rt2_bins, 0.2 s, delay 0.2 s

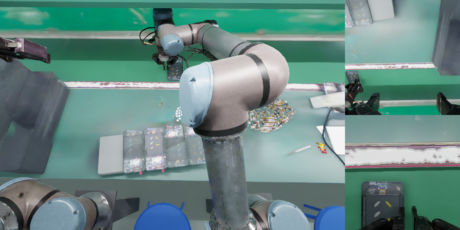R 693 45 28, 0 -1 -100, 3 100 -1, 13. L 376 361 431, 47 0 -88, 3 100 2, 88. Camera 69 1 764, 42 1 -91, 1 -100 0

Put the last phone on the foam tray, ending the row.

0 127 128 128 128 128 128 216 128 128 128 128 128 128 0
